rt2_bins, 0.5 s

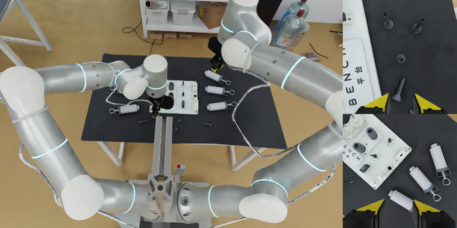R 603 -205 299, 3 4 -100, 66 -75 -1, 33. L 450 95 94, -1 1 -100, -97 23 1, 29. Camera -95 20 1034, 49 0 -87, 4 -100 3

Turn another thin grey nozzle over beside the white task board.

0 130 121 132 124 133 97 154 133 144 129 127 128 82 165
